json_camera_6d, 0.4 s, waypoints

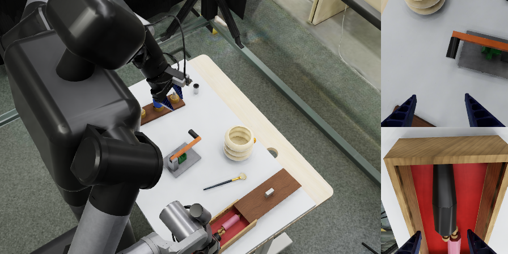R 59 347 1344, 22 40 89, -62 -65 44, 48. L -47 -82 1486, 45 66 60, -52 74 -42, 54. Camera 1369, 0 -56 -83
{"right": {"position": [0.059, 0.347, 1.344], "rotation": [-0.755, 0.648, -0.102, -0.618, -0.651, 0.441], "gripper": 0.048}, "left": {"position": [-0.047, -0.082, 1.486], "rotation": [0.727, 0.122, -0.676, -0.519, 0.742, -0.424], "gripper": 0.054}}

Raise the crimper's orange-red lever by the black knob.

{"right": {"position": [0.059, 0.347, 1.344], "rotation": [-0.754, 0.648, -0.103, -0.619, -0.650, 0.441], "gripper": 0.047}, "left": {"position": [0.002, -0.009, 1.527], "rotation": [0.632, 0.280, -0.723, -0.737, 0.508, -0.447], "gripper": 0.055}}
